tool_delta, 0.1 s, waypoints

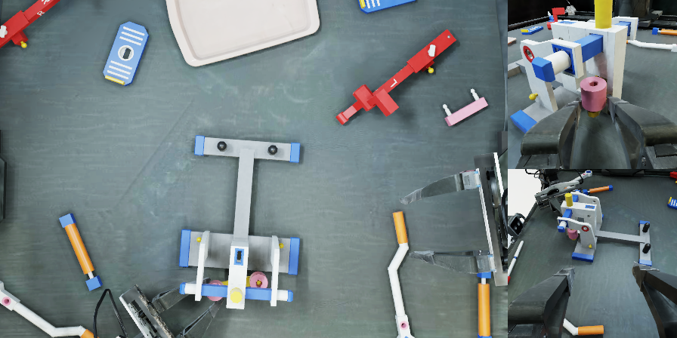R 207 686 -48, -91 39 -14, -15 1 99, 58. L -51 835 -154, 82 9 57, 57 1 -82, 25. Camera 871, 2 100 3, 100 -2 0

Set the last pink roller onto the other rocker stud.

R498506496498496497501 L500501500499500497512
